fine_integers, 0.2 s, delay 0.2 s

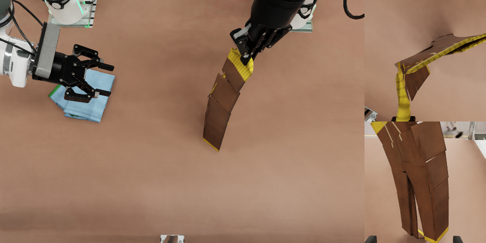R 559 -164 423, 1 88 -47, 100 -2 0, 71. L 559 164 543, 16 -13 -98, -40 90 -18, 12. Camera 873 28 1040, -32 -1 -95, -2 100 0
55933,-16447,42344,-15758,-15469,-9407,7067,55855,16364,54257,-6440,29372,-2400,1180

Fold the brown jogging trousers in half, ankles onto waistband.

55912,-16434,42354,-15753,-15467,-9409,7014,56513,17021,54999,-6336,29221,-2200,0
